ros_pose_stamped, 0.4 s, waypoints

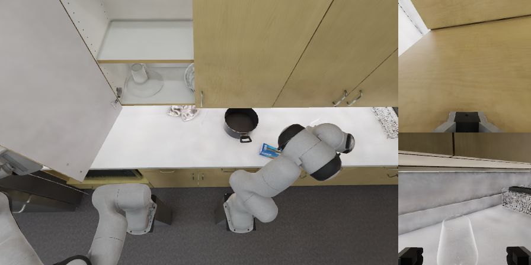R 393 -817 228, 81 -51 -29, -53 -85 0, 78. L 131 541 570, 56 -80 -22, 9 -21 97, 0. Camera -160 -46 1230, 48 -1 -88, -1 -100 1
right_pose: {position: {x: 0.3925, y: -0.8172, z: 0.2281}, orientation: {x: 0.770, y: -0.223, z: 0.574, w: 0.164}}
right_gripper: {position: 0.0780}
left_pose: {position: {x: 0.1306, y: 0.5407, z: 0.5699}, orientation: {x: 0.751, y: 0.218, z: 0.200, w: 0.590}}
left_gripper: {position: 0.0000}

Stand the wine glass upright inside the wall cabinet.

right_pose: {position: {x: 0.4033, y: -0.8106, z: 0.2213}, orientation: {x: 0.774, y: -0.224, z: 0.571, w: 0.160}}
left_pose: {position: {x: 0.1302, y: 0.5404, z: 0.5704}, orientation: {x: 0.750, y: 0.219, z: 0.198, w: 0.591}}
